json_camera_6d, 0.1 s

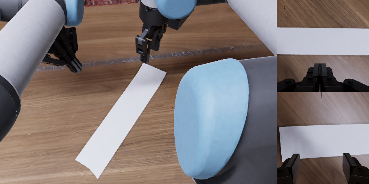R 31 -105 963, -7 67 73, -48 62 -62, 50. L -158 -66 930, 51 70 50, -48 71 -51, 1. Camera 888, 0 -58 -81
{"right": {"position": [0.031, -0.105, 0.963], "rotation": [0.873, 0.397, -0.284, -0.483, 0.622, -0.616], "gripper": 0.050}, "left": {"position": [-0.158, -0.066, 0.930], "rotation": [0.714, -0.014, -0.700, -0.484, 0.712, -0.509], "gripper": 0.001}}

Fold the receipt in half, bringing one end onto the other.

{"right": {"position": [0.037, -0.107, 0.980], "rotation": [0.876, 0.391, -0.283, -0.473, 0.579, -0.664], "gripper": 0.050}, "left": {"position": [-0.147, -0.053, 0.944], "rotation": [0.689, -0.047, -0.723, -0.485, 0.711, -0.509], "gripper": 0.000}}
